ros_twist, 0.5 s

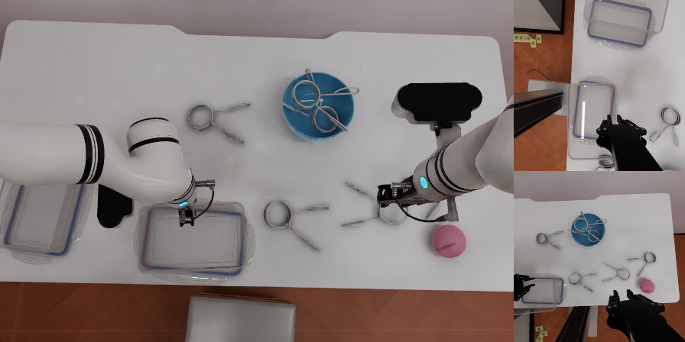R 285 -248 199, 0 0 -100, 2 -100 0, 26. L 290 96 68, 0 0 -100, 100 7 0, 19. Camera 160 -8 846, 25 -2 -97, 2 -100 3

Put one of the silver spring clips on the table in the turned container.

right_twist: {linear: {x: 0.000, y: 0.000, z: 0.000}, angular: {x: 0.00, y: 0.00, z: 0.00}}
right_gripper: {position: 0.026}
left_twist: {linear: {x: -0.002, y: -0.006, z: 0.065}, angular: {x: -0.01, y: 0.01, z: -0.01}}
left_gripper: {position: 0.020}
